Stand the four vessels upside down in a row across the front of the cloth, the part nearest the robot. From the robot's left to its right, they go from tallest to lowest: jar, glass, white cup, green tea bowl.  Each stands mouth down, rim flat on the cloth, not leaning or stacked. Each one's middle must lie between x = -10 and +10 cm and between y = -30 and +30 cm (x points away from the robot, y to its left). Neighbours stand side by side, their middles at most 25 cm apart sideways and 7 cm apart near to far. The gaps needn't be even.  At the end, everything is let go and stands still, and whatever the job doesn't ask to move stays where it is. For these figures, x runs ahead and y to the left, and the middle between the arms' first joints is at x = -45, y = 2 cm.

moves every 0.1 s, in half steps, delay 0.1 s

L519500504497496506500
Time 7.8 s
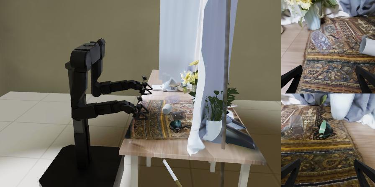C520 R511678637592538491492497400099e390674637 L522675750594534490489502401099e404674774

L537504510495492513500
L574498514488484523500
L592504519482478536500
L598500516478476537500
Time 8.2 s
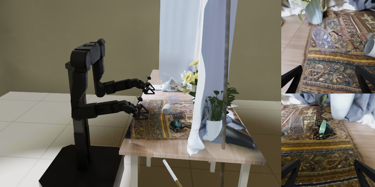C520 R511678637592538491492497400099e390674637 L530676752588547494495497400099e414674771

L590502517478474538500
L576514514478474542500
L573514510478476542500
L572512513480476542500
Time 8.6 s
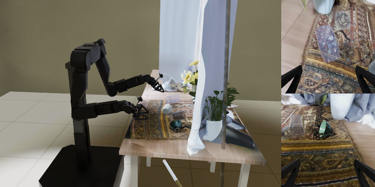C520 R511678637592538491492497400099e390674637 L548676755569572499517483403099e442669763

L570514513480476542500
L567514509484480538500
L563518506485482534500e595434502
L543520504490490523500e565450507
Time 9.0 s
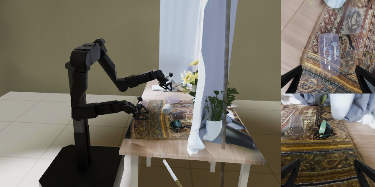C520 R511678637592538491492497400099e390674637 L562675757550586499537478410099e461659761

L527520507497498514500
L508518515501498508500
L499516510501498506500
L499508510
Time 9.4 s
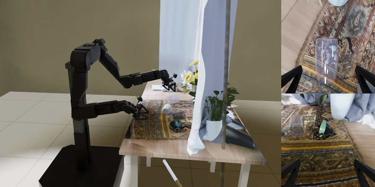C520 R511678637592538491492497400099e390674637 L565677757545589498538479410099e468653761

L501504510
L499504510
L499502508
L501502508
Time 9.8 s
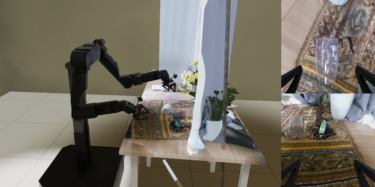C520 R511678637592538491492497400099e390674637 L565677757545589498539479410099e468653761

L501502506
hold
hold
hold
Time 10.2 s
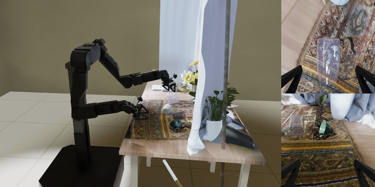C520 R511678637592538491492497400099e390674637 L565678758545590499539479410099e469653761

hold
L516532498
L530564499500502500500
L526586497499502506500
L518588500499502508500
L516574498497502506500
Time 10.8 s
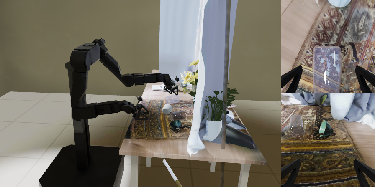C520 R511678637592538491492497400099e390674637 L572689758547588499537479409099e472650761

L514560499497500506500
L506542499499498506494
L502530498499500506494
L498518496
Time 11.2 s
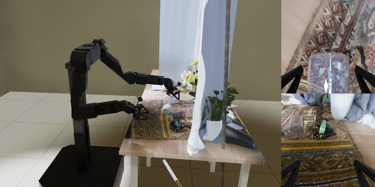C520 R511678637592538491492497400099e390674637 L575696758546589499537480410095e476646762

L496510500
L498504500
hold
L498504500498498500463
